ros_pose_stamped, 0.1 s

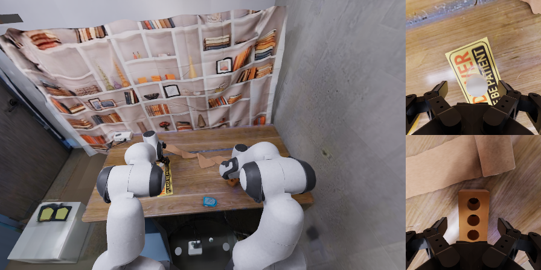R 484 -266 50, 0 0 -100, -80 -60 0, 85. L 625 249 75, 0 0 -100, -24 -97 0, 85. Camera -74 -26 1088, 69 -4 -72, -9 -100 -3
right_pose: {position: {x: 0.4842, y: -0.2659, z: 0.0496}, orientation: {x: 0.894, y: -0.447, z: 0.001, w: 0.000}}
right_gripper: {position: 0.0849}
left_pose: {position: {x: 0.6251, y: 0.2488, z: 0.0747}, orientation: {x: -0.993, y: 0.122, z: 0.001, w: 0.001}}
left_gripper: {position: 0.0849}

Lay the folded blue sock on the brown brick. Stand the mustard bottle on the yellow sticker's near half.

right_pose: {position: {x: 0.4727, y: -0.2513, z: 0.0774}, orientation: {x: 0.883, y: -0.470, z: 0.000, w: 0.000}}
left_pose: {position: {x: 0.6176, y: 0.2642, z: 0.1240}, orientation: {x: -0.990, y: 0.142, z: 0.001, w: 0.001}}
left_gripper: {position: 0.0846}
